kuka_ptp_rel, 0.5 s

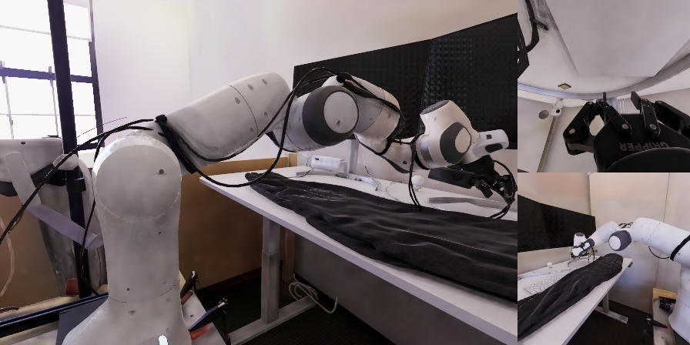R joints -7 61 -12 -49 -8 151 28, 918 -231 50, 59 -33 -74, 49 87 0, 58. Camera -59 -431 249, 55 82 -18, 83 -55 1

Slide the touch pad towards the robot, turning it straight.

PTP_REL {A1 -0.05, A2 0.99, A3 -0.08, A4 0.85, A5 0.10, A6 0.16, A7 0.11}
GRIP(58.6)
